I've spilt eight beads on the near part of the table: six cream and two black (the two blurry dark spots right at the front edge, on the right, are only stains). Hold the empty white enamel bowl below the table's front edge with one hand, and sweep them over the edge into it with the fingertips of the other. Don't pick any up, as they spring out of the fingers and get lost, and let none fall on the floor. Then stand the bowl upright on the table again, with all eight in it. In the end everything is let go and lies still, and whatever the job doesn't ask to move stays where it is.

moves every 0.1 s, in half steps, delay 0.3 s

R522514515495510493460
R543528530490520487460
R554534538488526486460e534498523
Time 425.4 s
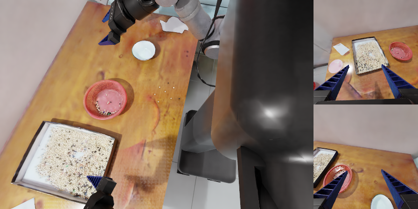C570 R448613362418557500501501600103e554610354 L447616232428558537545499589103e558589189

R554536536486526486460e536496535
R556538534487524484460
R555536532487524482463
R557536528487526484479e523496521
R556538526485528484494e530494528
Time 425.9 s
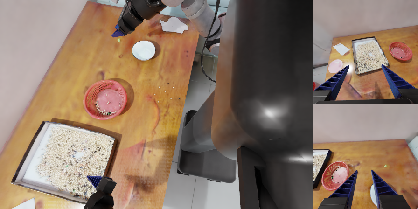C570 R459621369425566509520510597035e559610357 L447616232428558537545499589103e558589189

R559542517487528480500
R558540512485528482500
R555540500483528482500e520496509
R556542498485530480500e519494519
R553542488487528480500
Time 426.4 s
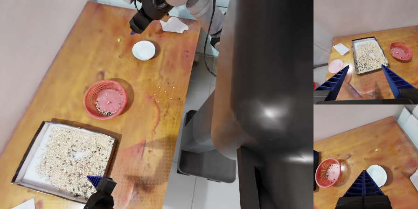C570 R474630375440578516545517588002e564610359 L447616232428558537545499589103e558589189

R553544478485528482500
R549542464483528482500e517492522
R546542459485528480500e519472588
R544540459489522481500
R542538453489520483500e495468578
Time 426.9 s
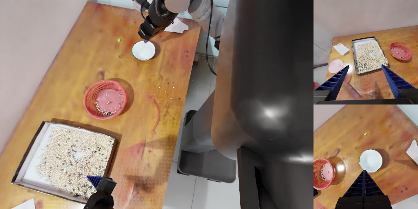C570 R486640374456588518568519571002e567610357 L447616232428558537545499589103e558589189

R538536446487522484500e483472563
R532534447489520483500
R530532443488518486500
R530530443490518485500
R530530441490520485500e472494512
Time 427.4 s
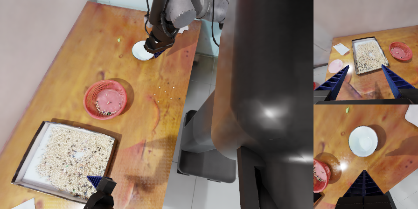C570 R498650360477596514587514547002e567602378 L447616232428558537545499589103e558589189

R526528442490518487500
R522526444490516489500
R519522451492514489500e483504492
R515518463495512491500e482498505
R507510481497504496500
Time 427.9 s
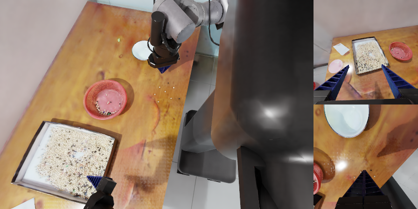C570 R504657347489599508595508531002e562602379 L447616232428558537545499589103e558589189

R508508485497504496500
R507508481497506496500e486492514
R509510478495506497500e481488521
R504508487498502498500
R504506489500504498500
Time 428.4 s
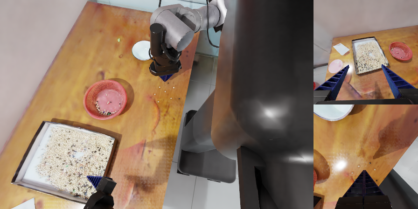C570 R508661338496600504598503522002e559603378 L447616232428558537545499589103e558589189

R502504490498504498500e480490515
R504504489497502496500e475484524
R503506493500502498500
R502506490
R501504494e487492510
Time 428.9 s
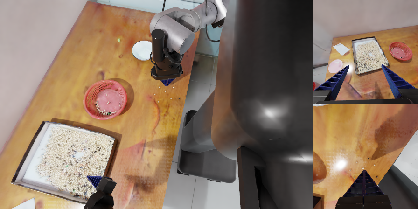C570 R510663333499600500599501517002e556601381 L447616232428558537545499589103e558589189

Re488490512
hold
hold
hold
R501502506500502498500
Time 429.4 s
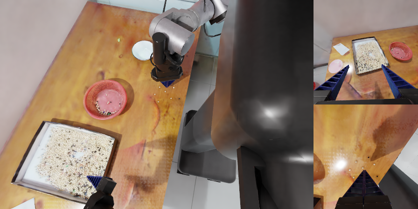C570 R510663332500600500599500516002e553599384 L447616232428558537545499589103e558589189

R501504510500504498500
R502506514500506500500
R504506512e492478529
R504506512500504500500e485472533
R500504512502502502500
R504504512500504500500
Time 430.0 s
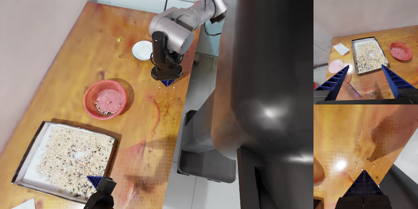C570 R510664334500600500599500513002e553598385 L447616232428558537545499589103e558589189

R504504512
R504506512500504500500e497482519
R503506510500504500500e493482519
R501504510
R501504510500504500500
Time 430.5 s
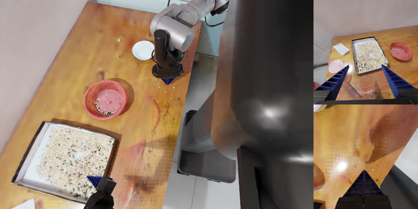C570 R511666337500600500600500510002e553594390 L447616232428558537545499589103e558589189

R501506510
R504506512500506500500
R504506514e500486512
R504506514502504500500e498486514
R504506512502504498500
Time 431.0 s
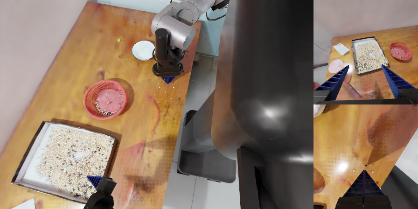C570 R511667339500600500600500507002e553592392 L447616232428558537545499589103e558589189

R501506510500504500500
R502506514500506500500
R504506514
R502504512500504500500
R503504510
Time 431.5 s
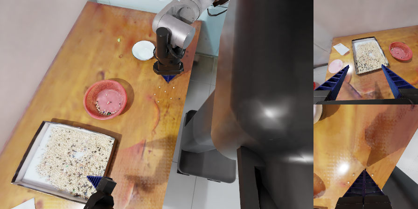C570 R512668342500600500600500503002e554590395 L447616232428558537545499589103e558589189

R503506506
R500508502
R500506502
R502506498
R504504497
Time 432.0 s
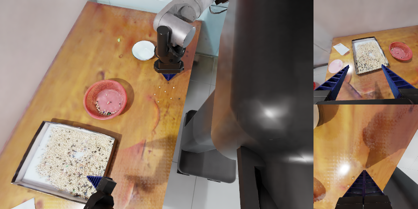C570 R512669344500600500600500501002e556589396 L447616232428558537545499589103e558589189

R504504497
R502504498
R502504500
R502504498
R502506500
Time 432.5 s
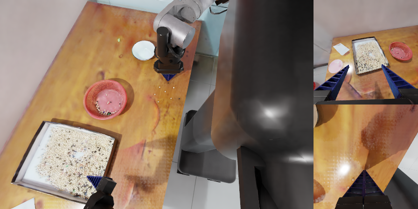C570 R512670344500600500600500501002e556589395 L447616232428558537545499589103e558589189

R502506498
R500500500
hold
R500498500
hold
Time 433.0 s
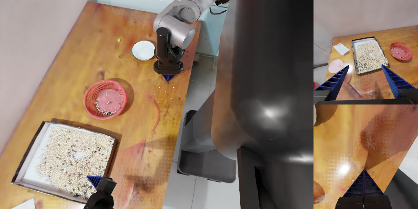C570 R512671344500600500600500501003e556589395 L447616232428558537545499589103e558589189

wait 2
R499498496
R501496492
R500498476
R502500461
R501500451
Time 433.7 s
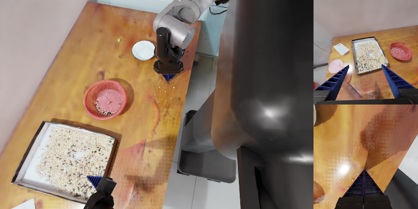C570 R512671344500600500600500501003e556589395 L447616232428558537545499589103e558589189

R501498449
R501498449
R503500451
R503502451
R501502449
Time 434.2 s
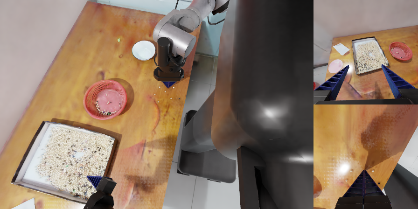C570 R512670334500600500600500501003e552595389 L447616232428558537545499589103e558589189

R501500449
R501500451e470512472
R502488488e476492504
R501474522
R510482553500494500500
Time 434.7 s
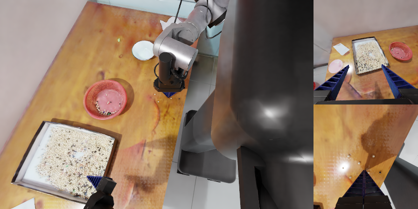C570 R512670322500600500600500500003e548599382 L447616232428558537545499589103e558589189

R517496562500488500500
R519504546500492500500
R519502544500490500500
R525502557500484500500e526452551
R519502548500490500500e518462540
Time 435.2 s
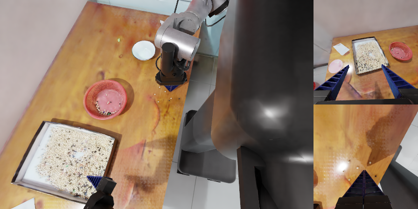C570 R515668330500600500600500506003e549594389 L447616232428558537545499589103e558589189

R510510515
R505520495
R505516491
R506506489
R506502475
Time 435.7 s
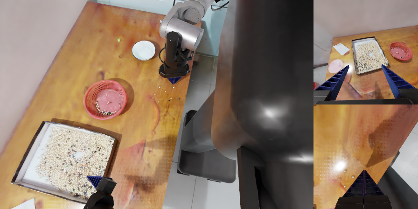C570 R518669339499600500599501513003e553588396 L447616232428558537545499589103e558589189

R507502463
R507500454
R507500454
R507500452
R507500454
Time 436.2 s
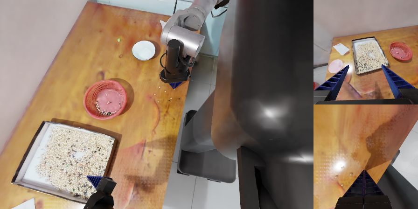C570 R519671334500600500599500513003e552591393 L447616232428558537545499589103e558589189

R507502454
R507502454
R507500454498500498500
R507500454
R502488490e482494503
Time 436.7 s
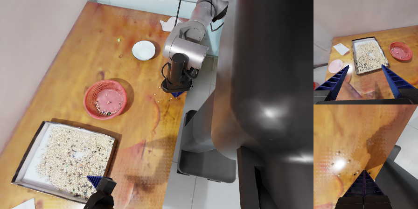C570 R521671322500600500599500513003e549598385 L447616232428558537545499589103e558589189

R497474523e485474533
R481466547499496506537
R473466551496494511537
R471466553496492513524
R473466552496492513506
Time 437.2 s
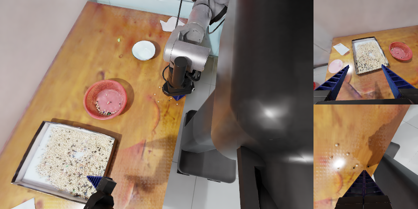C570 R521667319500600499599500514009e546597384 L447616232428558537545499589103e558589189

R476470554496492513500
R474474558496492513500
R477480560496492511500
R475484562498494510500
R475488564498494512500
